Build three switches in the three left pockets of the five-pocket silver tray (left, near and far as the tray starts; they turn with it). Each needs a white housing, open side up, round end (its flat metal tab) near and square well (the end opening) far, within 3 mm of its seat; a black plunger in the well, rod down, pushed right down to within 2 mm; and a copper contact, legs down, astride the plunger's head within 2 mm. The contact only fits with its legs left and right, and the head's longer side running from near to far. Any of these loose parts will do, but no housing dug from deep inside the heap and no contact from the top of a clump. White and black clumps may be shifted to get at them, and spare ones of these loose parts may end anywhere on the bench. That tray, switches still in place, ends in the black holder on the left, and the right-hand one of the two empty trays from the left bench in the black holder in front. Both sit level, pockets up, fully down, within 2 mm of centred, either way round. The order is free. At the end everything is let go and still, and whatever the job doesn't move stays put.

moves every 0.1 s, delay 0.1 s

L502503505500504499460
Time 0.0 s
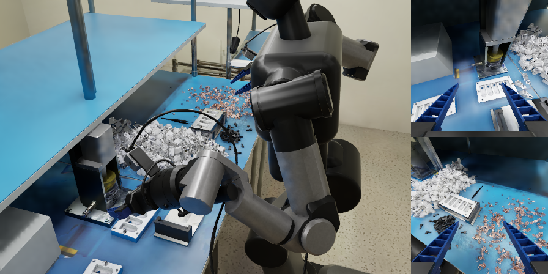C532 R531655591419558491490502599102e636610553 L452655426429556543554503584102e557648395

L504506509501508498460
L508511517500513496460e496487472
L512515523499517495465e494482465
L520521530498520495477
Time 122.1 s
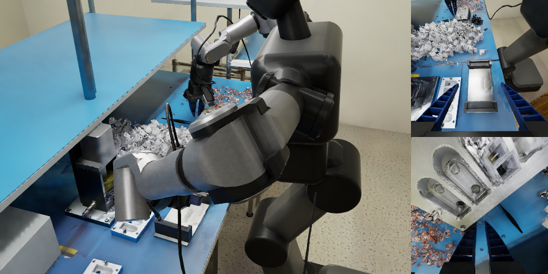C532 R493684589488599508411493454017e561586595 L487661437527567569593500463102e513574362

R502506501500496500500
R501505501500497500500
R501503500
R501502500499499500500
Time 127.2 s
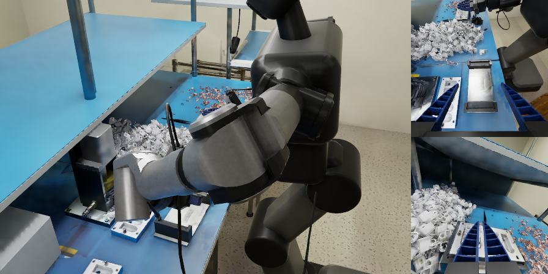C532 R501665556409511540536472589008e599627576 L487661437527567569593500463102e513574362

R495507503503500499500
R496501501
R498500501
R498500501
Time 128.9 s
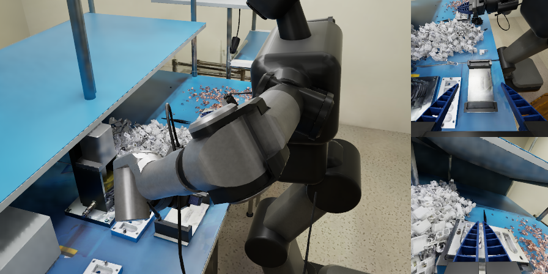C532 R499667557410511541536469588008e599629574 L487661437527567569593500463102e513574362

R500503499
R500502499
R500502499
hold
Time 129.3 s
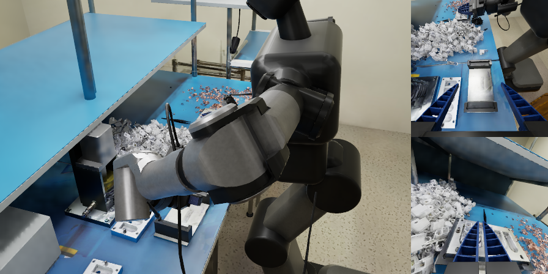C532 R499668558410511541536469588008e599629574 L487661437527567569593500463102e513574362

hold
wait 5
R500499498
R500499497
R500499498
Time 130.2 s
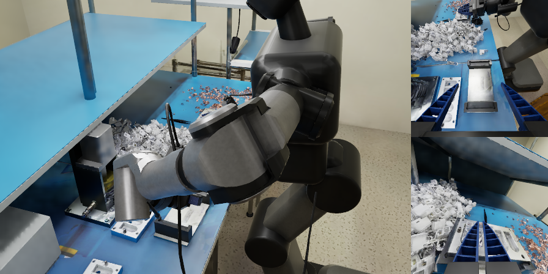C532 R499669557409511541536469588008e599630574 L487661437527567569593500463102e513574362

R500499499498501500500
hold
R500500500490500504500
R501500502482500507500
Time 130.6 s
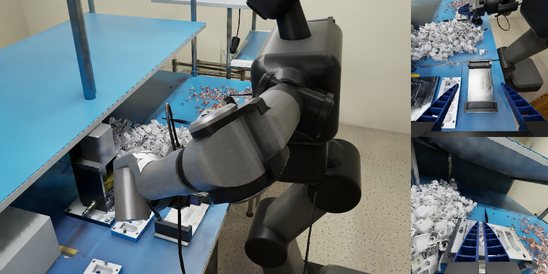C532 R499669556409512541537474589008e599630574 L487661437527567569593500463102e513574362

R502500503484500506500
R502501503486500505500
R501501502491500503500
R501500502497500501500e506498499
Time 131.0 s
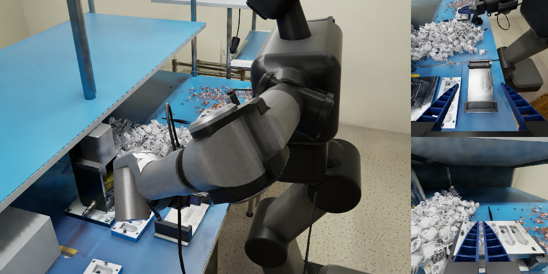C532 R499669557408513538538498593008e600627575 L487661437527567569593500463102e513574362

Re505500498
R501500502
hold
hold
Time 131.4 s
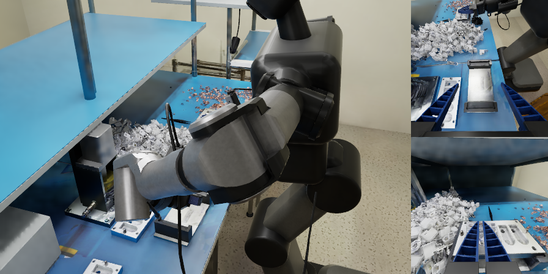C532 R499669557408513537537500593008e601627575 L487661437527567569593500463102e513574362

R501500502
R501500503
R501500502
hold
R501500501500501500514
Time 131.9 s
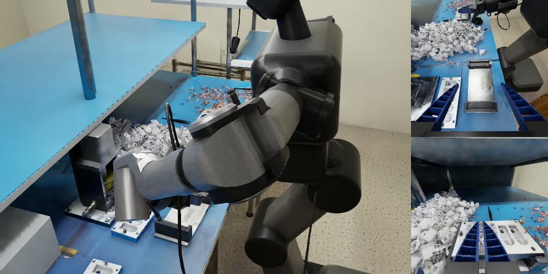C532 R500669557408513537538500593008e601627575 L487661437527567569593500463102e513574362

R501500501500501500509
hold
hold
hold
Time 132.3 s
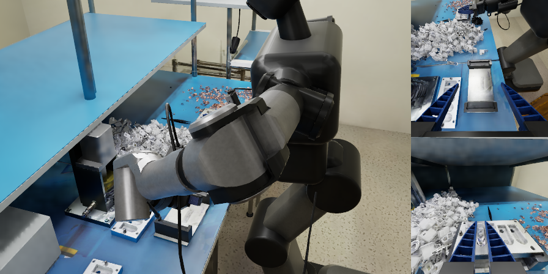C532 R500669557408513538538500592018e601627575 L487661437527567569593500463102e513574362

hold
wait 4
R500498500
R501495499
R502490499
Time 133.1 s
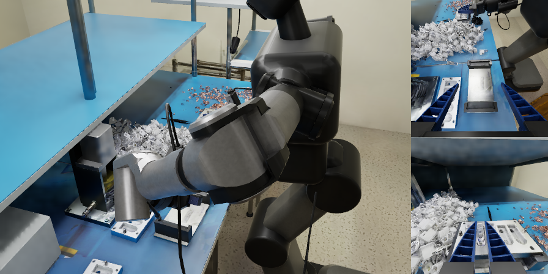C532 R500669557408513538538500592018e601627575 L487661437527567569593500463102e513574362

R503488499
R494491510499504500500
R485494520498508500500
R474495528496513499500
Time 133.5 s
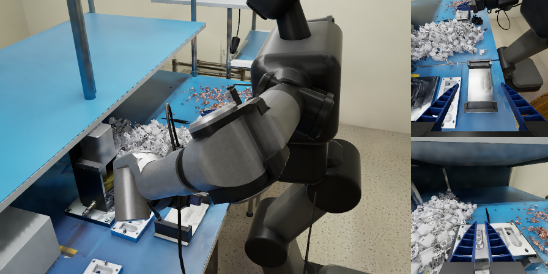C532 R499666560410514542542500591018e601627575 L487661437527567569593500463102e513574362

R469498532494517498500
R467498532492520497500e473529479
R468503533490522494500e465531474
R470506532487522494500
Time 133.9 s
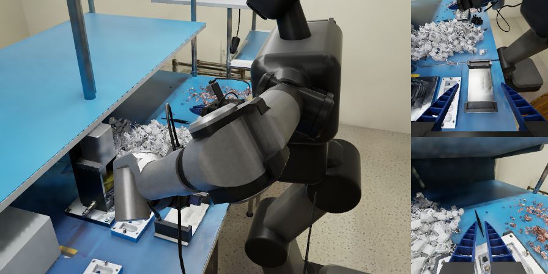C532 R488668573426526562565504576018e591635570 L487661437527567569593500463102e513574362

R469507531486521493500
R471511530486521493500
R471513529485522493500e443509475
R476514525485520493500e447504475
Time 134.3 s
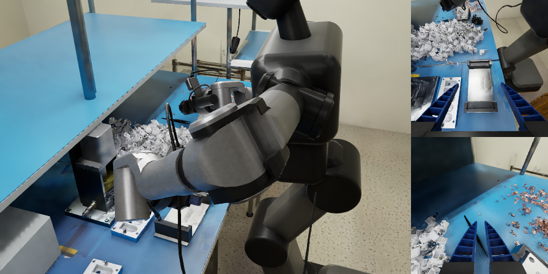C532 R478674586452549573586507551018e571642561 L487661437527567569593500463102e513574362

R480513522486518495500
R486510517489514495500
R489507513491511496500
R492504509493508497500
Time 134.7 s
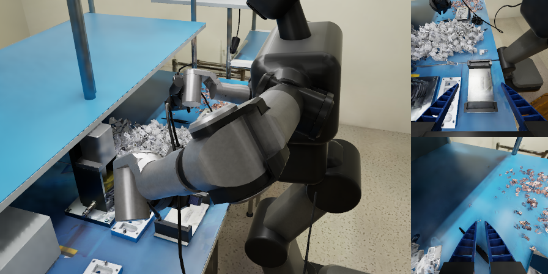C532 R471680594474566571596506528018e553641555 L487661437527567569593500463102e513574362

R495502506495506498500
R497500503498503499500
R498499501
hold
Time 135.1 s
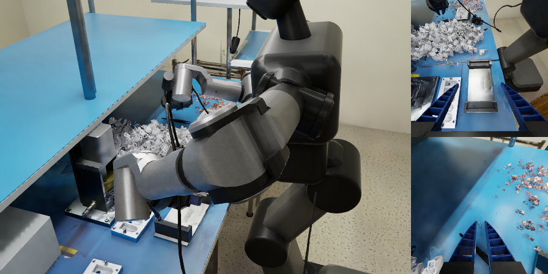C532 R470682596481571568598505521018e547639554 L487661437527567569593500463102e513574362

hold
hold
R499501499
R499503498500501500500
R499506498500502500500
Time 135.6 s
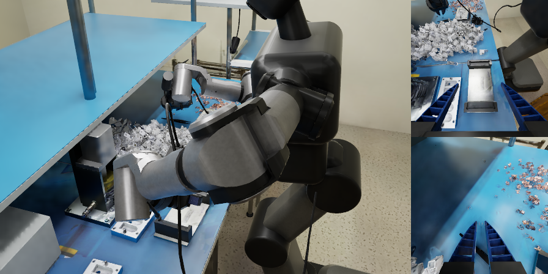C532 R470682596482571568598505521018e546639554 L487661437527567569593500463102e513574362

R498508498500503500500
R498507499
R498506499501501500500
R499504500501501501500
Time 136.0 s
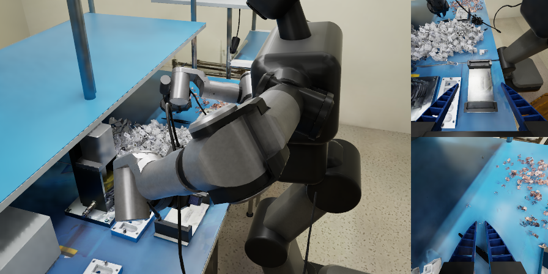C532 R470685595484571569598505517018e545639552 L487661437527567569593500463102e513574362

R499503499500501500500
hold
R500501500
hold
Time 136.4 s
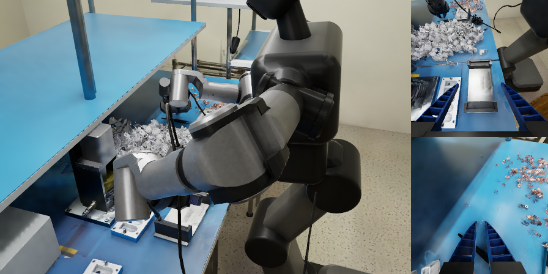C532 R469686595485571569599505516018e544639551 L487661437527567569593500463102e513574362

hold
R500500501500500500494
R500500501500500500494
R500500501500500500492
R500500500500500500493
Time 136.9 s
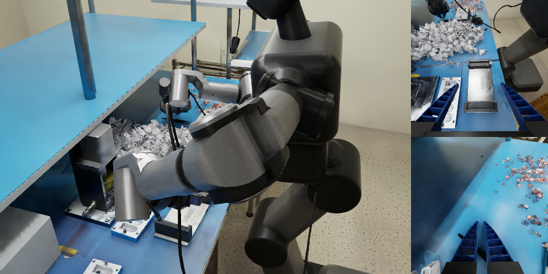C532 R469686595485571569599505516011e544639551 L487661437527567569593500463102e513574362

R500500500500500500495
R500500500500500500495
R500500500500500500495
hold
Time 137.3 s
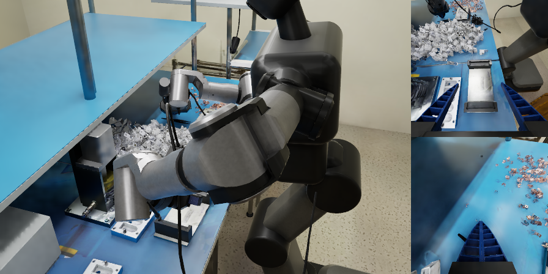C532 R469686595485571569599505516000e544639551 L487661437527567569593500463102e513574362

hold
hold
R500500500500500500504
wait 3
R500497500
R500493500
R499487500500500501520
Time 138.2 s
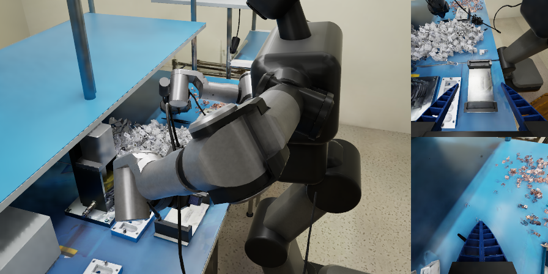C532 R470686595486571569599505516000e544639552 L487661437527567569593500463102e513574362

R498483501500500501520
R493488506503494501513
R488493510506489502500
R485495516507485500500
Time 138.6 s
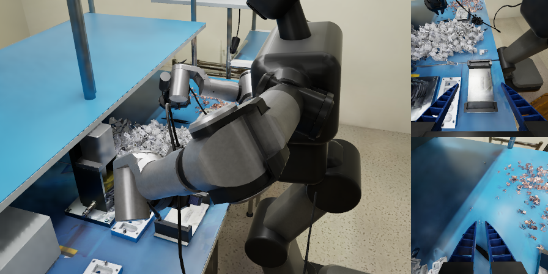C532 R467681596480569570597506522019e545638554 L487661437527567569593500463102e513574362

R480492520508481497500
R482495521505485497500
R486502518501489497500
R492506514499494498500
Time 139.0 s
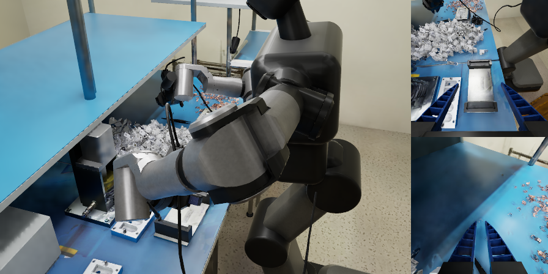C532 R460680603466565568590500544019e548637560 L487661437527567569593500463102e513574362

R496506511497497499500
R499504505
R500498505
hold
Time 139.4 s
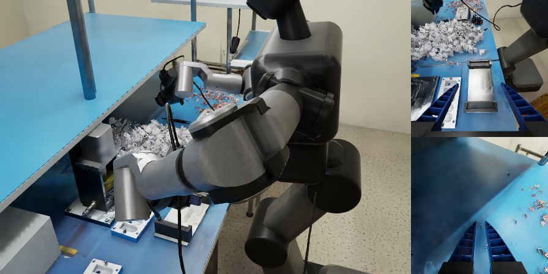C532 R459682606464567565588500548019e548635562 L487661437527567569593500463102e513574362

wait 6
R500502500
R500504500
R501508500500499500500
R502510499
